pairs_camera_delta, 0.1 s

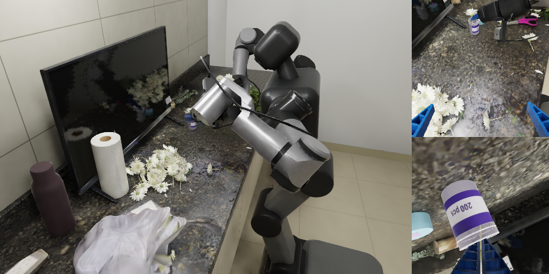R -71 -110 1485, -77 35 53, -55 5 -83, 1. L 5 -61 1023, -10 9 99, 99 -6 10, 101. Camera 720, 0 -87 -50

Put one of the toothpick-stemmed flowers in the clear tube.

R: position x=+0 y=-1 z=+0 rotation rx=+0.1 ry=+0.0 rz=+0.1 grip=+4 | L: position x=+0 y=+0 z=+0 rotation rx=+0.0 ry=+0.0 rz=+0.0
